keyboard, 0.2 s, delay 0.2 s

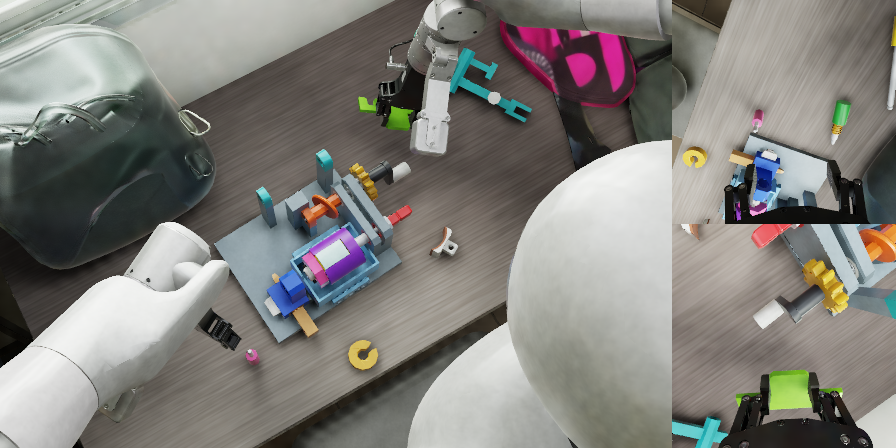R 93 1104 538, -20 97 -15, -98 -21 0, 35. L -169 1035 216, 0 100 0, -86 0 50, 68. Camera 1220, 0 95 32, 100 0 0

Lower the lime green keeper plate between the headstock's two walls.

R> a3 r16 s9 k6 e4 j2 x35
